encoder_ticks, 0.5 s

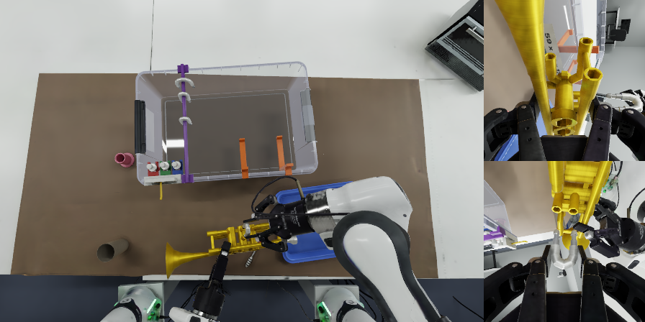R joints -4 -14 24 -131 68 103 82, 363 -23 288, -27 81 -52, -96 -17 24, 35. L joints 1 -49 -87 -148 -124 197 -35, 298 42 208, 87 -27 -41, 38 -16 91, 57. Camera 460 4 891, 13 -1 -99, 1 -100 1
2004,1885,2319,562,2820,3216,2976,35,2064,1488,1059,360,635,4284,1647,57

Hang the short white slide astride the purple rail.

1998,1900,2315,585,2800,3190,3000,0,2073,1418,1033,349,619,4253,1596,16
